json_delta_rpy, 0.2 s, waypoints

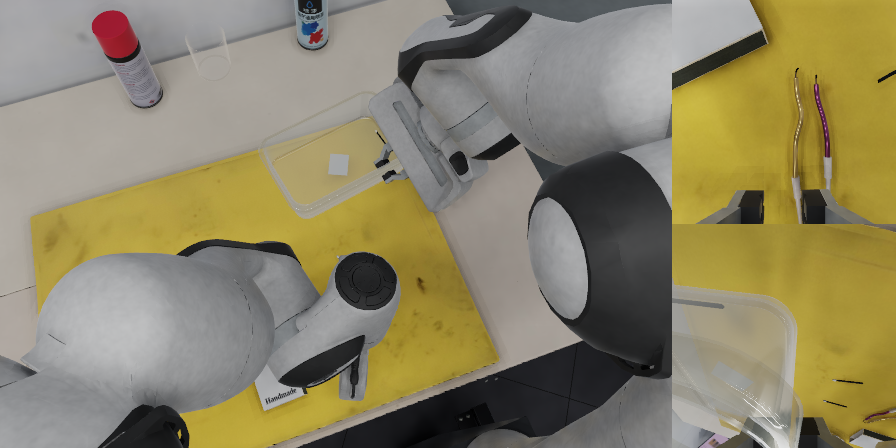R 483 -239 152, 7 67 -74, -96 -17 -24, 12. L 270 -106 59, -1 3 -100, 91 -41 -2, 21. Camera 118 -21 918, 37 -13 -92, -34 -94 0

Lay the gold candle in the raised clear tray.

{"right": {"position": {"x": -0.1, "y": -0.1, "z": -0.1}, "grip": 0.00}, "left": {"position": {"x": 1.8, "y": -3.7, "z": -17.8}, "rotation": {"roll": -1.4, "pitch": -0.6, "yaw": 0.5}, "grip": 0.28}}
